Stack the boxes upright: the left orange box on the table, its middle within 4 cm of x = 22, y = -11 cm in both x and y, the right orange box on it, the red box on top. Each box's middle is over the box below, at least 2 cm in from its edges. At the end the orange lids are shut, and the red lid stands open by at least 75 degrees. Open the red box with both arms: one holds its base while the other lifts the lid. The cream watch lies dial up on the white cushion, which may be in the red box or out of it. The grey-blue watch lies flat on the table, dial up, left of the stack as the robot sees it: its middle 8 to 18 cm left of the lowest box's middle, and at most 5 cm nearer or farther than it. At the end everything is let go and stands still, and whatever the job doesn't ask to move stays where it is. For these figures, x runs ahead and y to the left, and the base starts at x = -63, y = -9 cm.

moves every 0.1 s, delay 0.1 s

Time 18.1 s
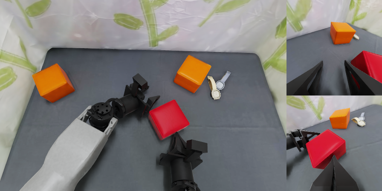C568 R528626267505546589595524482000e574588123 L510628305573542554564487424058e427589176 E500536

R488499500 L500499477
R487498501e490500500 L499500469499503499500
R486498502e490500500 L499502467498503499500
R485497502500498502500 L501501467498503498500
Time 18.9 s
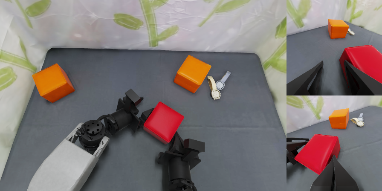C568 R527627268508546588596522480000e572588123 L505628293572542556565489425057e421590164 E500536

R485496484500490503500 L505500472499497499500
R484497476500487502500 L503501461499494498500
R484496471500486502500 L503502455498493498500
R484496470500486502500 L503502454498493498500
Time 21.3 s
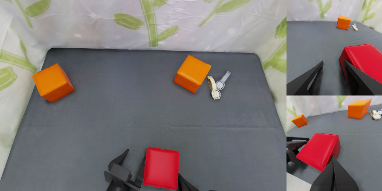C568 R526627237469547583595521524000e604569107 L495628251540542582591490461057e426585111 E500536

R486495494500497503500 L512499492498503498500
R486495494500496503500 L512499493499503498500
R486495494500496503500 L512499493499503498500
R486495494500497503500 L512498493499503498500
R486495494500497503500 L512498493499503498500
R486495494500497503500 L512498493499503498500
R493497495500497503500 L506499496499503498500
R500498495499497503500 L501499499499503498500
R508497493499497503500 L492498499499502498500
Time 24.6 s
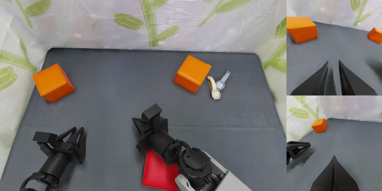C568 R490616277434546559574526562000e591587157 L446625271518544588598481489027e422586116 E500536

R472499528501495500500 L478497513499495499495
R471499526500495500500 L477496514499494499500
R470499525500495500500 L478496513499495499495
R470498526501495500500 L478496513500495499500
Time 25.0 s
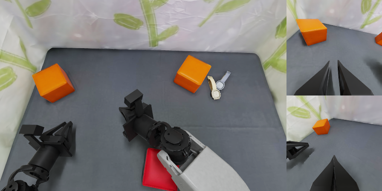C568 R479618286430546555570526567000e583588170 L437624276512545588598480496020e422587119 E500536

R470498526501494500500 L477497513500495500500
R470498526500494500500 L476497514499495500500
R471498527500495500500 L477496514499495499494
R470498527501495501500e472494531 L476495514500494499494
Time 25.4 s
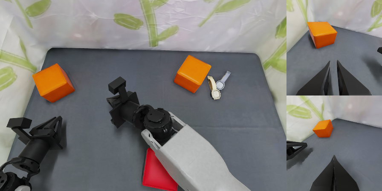C568 R468619295426547548564526572000e575588182 L427624280507546589598480503016e422588123 E500536

R469498525501495501500 L477496513500494499495
R468499524501495500500 L478498513499495499500
R468499524501494500500 L478497513499495499500
R471497525501495500500 L478496513499495499500
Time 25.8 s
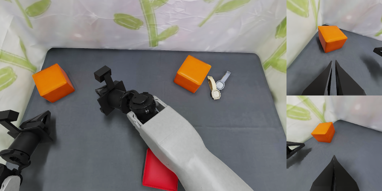C568 R456621303422546543558526577000e564585193 L417623284501546589597479510009e422589127 E500536

R482495519 L486497509500497499500
R483496514500498500500 L490498507500498500500
R483498511500497500500 L490498506500497500500
R486503511500497499500 L489497506e506501507
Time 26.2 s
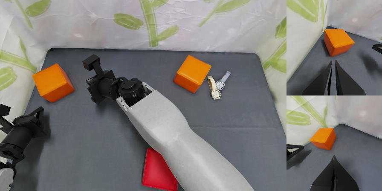C568 R449620311420545540555526579000e557582202 L412623287497547588597478514009e422590131 E500536

R485499509 L490496506500498499500
R490496507 L495498504
R491496505500498500500 L497499504499499500492
R492498504 L495498503500498500492
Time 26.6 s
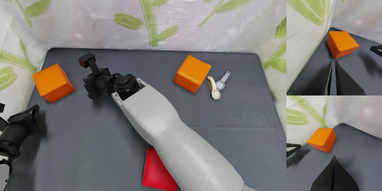C568 R445622314420546538553526581000e552580206 L408623289495547588596478517005e423590133 E500536

R493499505 L494497504
R492497505501499500500 L495498503
R491498504 L495498503499499500500
R492498504500498500500 L494497503
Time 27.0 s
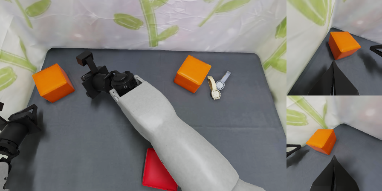C568 R443622315419546537552526581000e550578209 L406623290495547588596478518000e423591134 E500536

R494497503 L496497503
R497497502 L498498502
R498497500
R498499499
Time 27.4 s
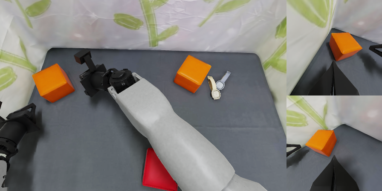C568 R441622317419546535551526582000e548577210 L405623290494548588596478519000e423591135 E500536

R498499499 L500498501
R498499499 L499498501
R498498499 L499498500
R499498499 L499498500
R499498500
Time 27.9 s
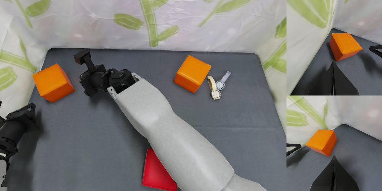C568 R441622316419546535551526582000e548577210 L405623291494548588596478519000e423591135 E500536

hold
R500498500
hold
R500498500
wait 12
R490503503 L498502509
R480507507 L496506518500499500500
R469507508 L496508527
R463503508 L498506530
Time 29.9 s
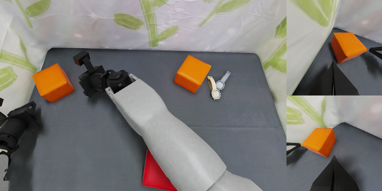C568 R438627318419547536552526582000e543576212 L403625294493549587595478521000e423591139 E500536

R467499501 L507504524
R473497495 L513501516
R480495491 L515499508
R485498489 L516499504
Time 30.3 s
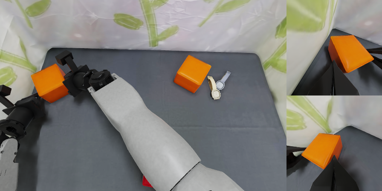C568 R425625318418545536550526582000e533572214 L404628302492548587595478521000e424592147 E500536

R487498488 L515498502
R488499487e502499499 L516498502
R489500487e502498501 L515499502
R490500488499496501500 L515499502500502498500
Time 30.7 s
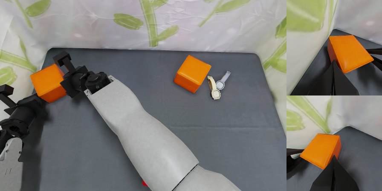C568 R424625318420546539553524581000e533573214 L404628303488548587595480524000e425592148 E500536

R490500488499496501500 L515499502501502498500
R490500488498497501500 L515499502501503498500
R500500485 L525498499501504497500
R511500481498499501500 L535498496500506497500
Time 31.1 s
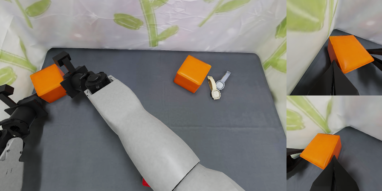C568 R425625318420546539553523582000e535573214 L404628303488548587595481524000e426592148 E500536

R521501478499501502500 L545500492500507497500
R526502477498502502500 L550498491501508497500
R527502475498502502500 L551498490501508497500
R527501475498502502500 L551498489500508497500
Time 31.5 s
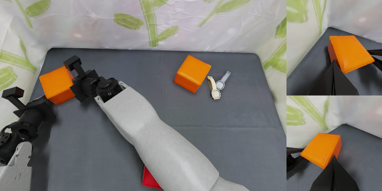C568 R435625314422546543557523579000e545578208 L414628300492548587596481520000e428593145 E500536

R527501475498502502500 L550498489500508497500
R526501476498502502500 L550499488500508497500
R526500477498501502500 L550498488501508497500
R526500476498501502500 L550498488501508497500
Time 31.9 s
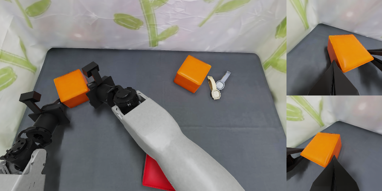C568 R450626310425546548562523575000e558583200 L427628297498549587597481513000e430593141 E500536

R526500476498502502500 L550497489500508497500
R526500477499502502500 L549497489500507497500e515499491
R525500476499502502500 L549497488500507497500e516499491
R526500477498502502500 L550497488500508497500
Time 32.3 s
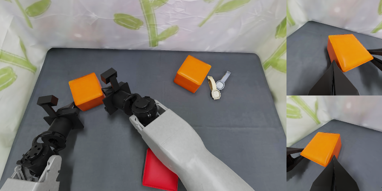C568 R464626305428546552567522571000e569586191 L441628294503549587598481507000e434593138 E500536

R526500477498502502500 L550497488500508497500
R525500476498501502500e518503471 L549497488500508497500
R525500476498501502500e517502470 L549496487501507497500
R524500476498502502500 L548497487500507497500
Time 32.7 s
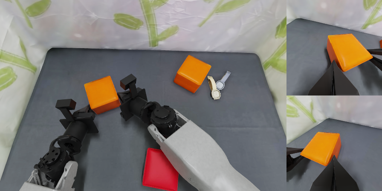C568 R478626301432547557571522567000e578587182 L455628291509549587598481500000e437593136 E500536

R523499477499502502500 L548497487500507497500
R524500477499502502500 L549497487500508497500
R525500477498502502500 L550497486500508497500
R525500477498502502500 L550496486500508496500
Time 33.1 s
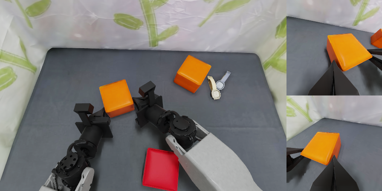C568 R492626296436547561575522562000e586587173 L468628288514548586598482494000e440593135 E500536

R524500477499501503500 L549496486500508496500
R522500478499501503500 L548496487500508497500
R511500483 L536496490500506497500
R507499484498500502500 L533496491499505497500e512498497
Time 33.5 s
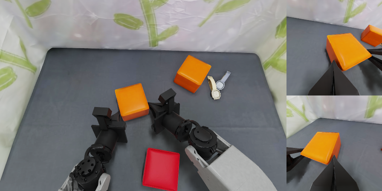C568 R506626292439546565579522558000e594585164 L481628285520548585597481488000e443593134 E500536

R506498485e503498484 L532497491499505497500
R508498485499500502500 L534496490500505497500
R504499486 L531497491500505497500
R496498488499498503500 L522497493500504497500
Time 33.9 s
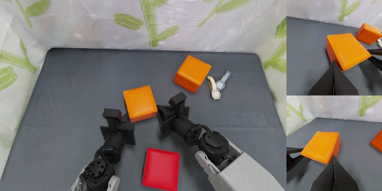C568 R512626290442547567581522555000e597584160 L487628284522549584597481485000e445593133 E500536

R495498490498498503500 L522497493500504497500
R496498490498499503500 L523497493500504497500
R498498490 L524496492499504497500
R497498490 L524496493499504496500
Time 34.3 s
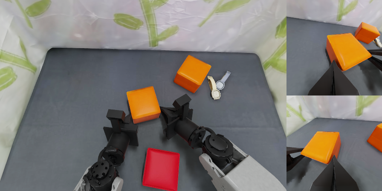C568 R515626289442547567581522554000e599584158 L490628283523549584597481484000e446593133 E500536

R497498490 L524496493500505496500
R497498490499498502500 L524496493500505497500
R495498490 L522496493500504497500
R492498492499498502500 L519496494500504497500
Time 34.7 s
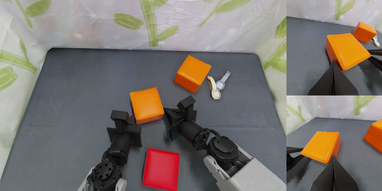C568 R518626288443547568582522553000e600583156 L493628282524549584597481483000e447593133 E500536

R490498493499498503500 L517496494500503497500
R490497493499498503500 L516496494500503497500
R490497493499498503500 L516496494500503497500
R489497493499498502500 L516496495500503497500
R490498494499498502500 L516496495500503497500
R490498494499498502500 L516496495500503497500
R490497494500498502500 L516496495500503497500
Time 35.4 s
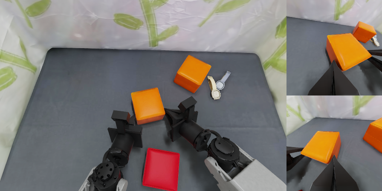C568 R518626287443547568582522553000e601583156 L493628282525549584597481483000e447593133 E500536

R490497495500498502500 L516496495500503497500
R499499499499498502500 L510497496500503497500
R508499503499498502500 L504498497500503497500
R516498503 L496497495500503497500
R524498504 L488496492500503498500
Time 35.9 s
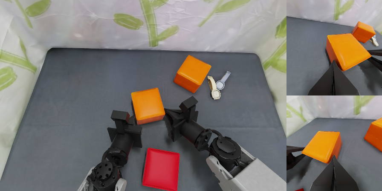C568 R518626287440546566580525555000e601583156 L493628282527548583596479481000e446593133 E500536

R526498506500502499500 L483490498499502500514
R525500507500504498500 L480484505499502501507
R525499509500506497500 L480476512499503501506
R524499508499507498500 L480470516500503501500
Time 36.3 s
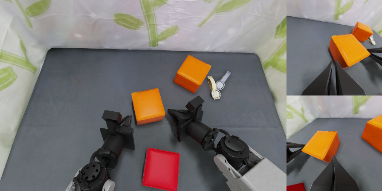C568 R522626287439546565579527555000e604581155 L488625281531550581595478478007e441593133 E500536

R526500508499508498500 L480470520501503501506
R527500508499507498500 L483472521500504501506
R525499507498507498500 L490476526500504501509
R526499508498507498500 L494478531500504501506
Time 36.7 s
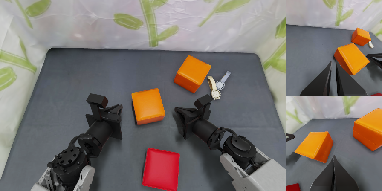C568 R529626289445547568583528548000e604581154 L481615288534551579594478473012e436593140 E500536

R526499509499507498500 L504482534500504501507
R526499508499507498500e497500496 L509488535499503501505
R526499508499507498500e496500496 L513494535499503501507
R526500509499508498500 L518495533500504500505
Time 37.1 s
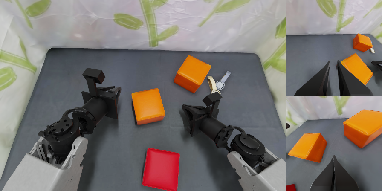C568 R537626291450549571587528542000e604581153 L480609302536552577593480470021e434593155 E500536

R523500509498508498500 L520494533500504500507
R523500509498507498500 L518494533500503500505
R524500511498507498500 L518493534500503500507
R526499513499508498500 L519493533499503501505e503489540
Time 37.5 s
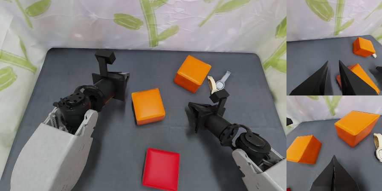C568 R542627293455552573589528534000e603582152 L486609315540553575592480465030e436592169 E500536

R525498513499508498500 L519493534499504501506e503488541
R523498512499507499500 L517493535500504501500
R523498513498507498500 L515495535500503501507
R525498515498508498500 L518497532500503501506
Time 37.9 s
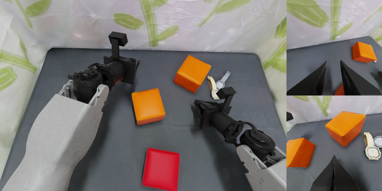C568 R548628296461554575592529527000e601582153 L493608327544555572590480461037e438588184 E500536

R523496516499507498500 L527502526500504500508
R523496516499507498500 L530506521500504500506
R523497515499507498500 L530514511499504501508
R523497516499507498500 L529518503499504501506
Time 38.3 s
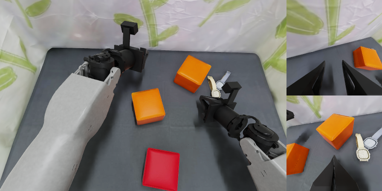C568 R554628301467556576594529519000e600583155 L501611337546556569588480457047e442583195 E500536

R517497511499505499500 L519511500
R516496510500505499500 L516510497499502500505
R517497509500505498500 L515512496
R517498509499505498500 L516511496500502501500e502496503
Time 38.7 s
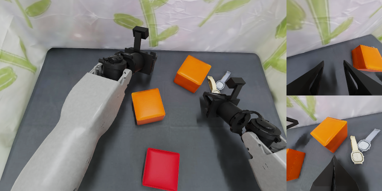C568 R557628304471557577595529515000e598584157 L508617338548557567587480455054e446582198 E500536

R516497509499505498500 L515509495e501497503
R515496508500504498500 L510505498500502500500
R513496506500503499500 L505504500
R513497505500503499500 L506504499
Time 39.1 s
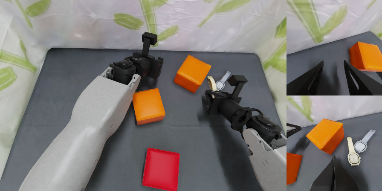C568 R559628306473558577595529511000e597584158 L513621336549558565586481452055e447581199 E500536

R513497506500503498500 L506504498
R512497506500503498500 L508503498500501500500
R512497506500503498500 L509503497
R512497505500503498500 L508503498
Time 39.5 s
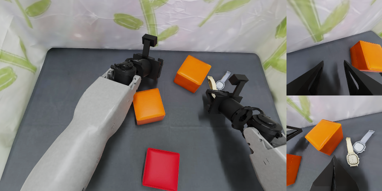C568 R560628307474558577595529510000e597584159 L514624336549558565586481452055e448581200 E500536

R512497504500503498500 L506500499
R511497504500503498500 L504498499
R510497504 L504497499
R510497503 L503498499
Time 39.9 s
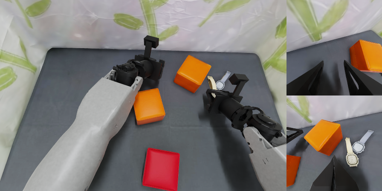C568 R560628307475558577595528510000e597585159 L515625336549558565586481452055e449581200 E500536

R511496503 L503498499
R509497503 L503498499
R504498502 L503498499
R502498501 L502498499
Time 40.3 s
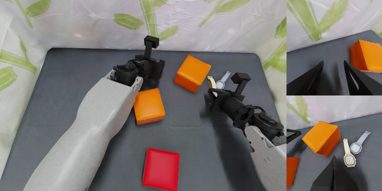C568 R562627308477558578596528508000e597585159 L516624336549558565586481452055e449581200 E500536

R501498500 L501498500
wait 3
L500498500
L500498500
hold
hold
R500502505 L507504505500501500500
R500505511 L513509511
R498507518 L519512515
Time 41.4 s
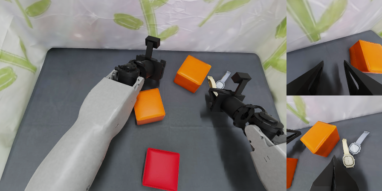C568 R564629309478559578596527507000e596585160 L517626337550558565585481452055e450580202 E500536

R495507522501501501500 L523510518500501500500
R490506520 L525510517
R488505516 L524510516
R486502511 L522505508500501500500e516482518
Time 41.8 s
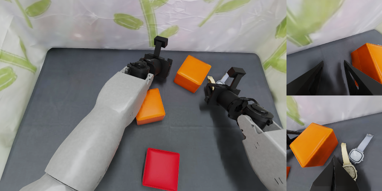C568 R563632316479559578596527505000e593585167 L525632343550558564585481451055e458574210 E500536

R486500508 L521501499e509489509
R482498505 L516495497
R478496503 L512494496
R477495502 L512495486
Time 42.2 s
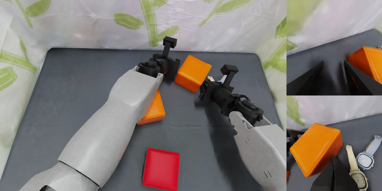C568 R560633318481559579596526504000e590586170 L532634344550558564585482450055e463571213 E500536

R476496501 L512495478
R473495501500497503500 L515497470499502497500
R468494501500496504500 L515501467498502498500e487515480
R467494500501495504500 L514502475498502498500e491508488
